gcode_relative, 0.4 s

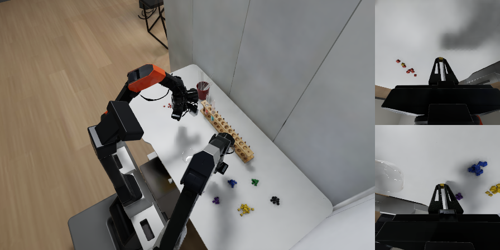R 344 -128 63, 0 0 -100, 47 -88 0, 7. L 344 226 58, -2 0 -100, -69 -72 1, 7. Camera 42 -425 1025, 27 50 -82, 87 -49 -1

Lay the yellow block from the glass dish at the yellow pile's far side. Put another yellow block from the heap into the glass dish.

T1 G91 G1 X38.0 Y-100.8 Z-5.4 A-0.2 B0.1 C-12.9 S1.9
T2 G91 G1 X-26.6 Y-111.2 Z5.5 A0.0 B-0.3 C2.0 S1.2
